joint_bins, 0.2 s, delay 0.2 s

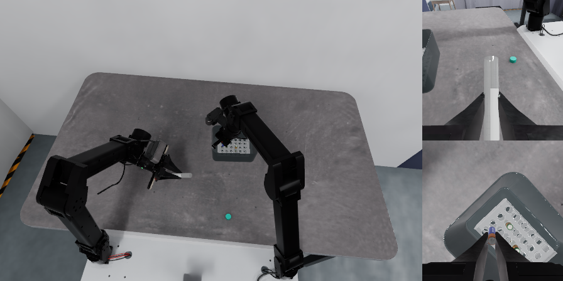R joints 25 124 111 -61 -5 -23, 431 -81 96, 18 21 -96, 76 -65 0, 9. L joints -14 99 58 -40 65 81, 260 74 116, -17 -90 -41, -98 19 -1, 16. Camera -113 -47 942, 54 2 -84, 7 -100 3

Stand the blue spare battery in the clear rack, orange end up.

128 137 141 119 129 128 0 128 128 128 128 128 128 0
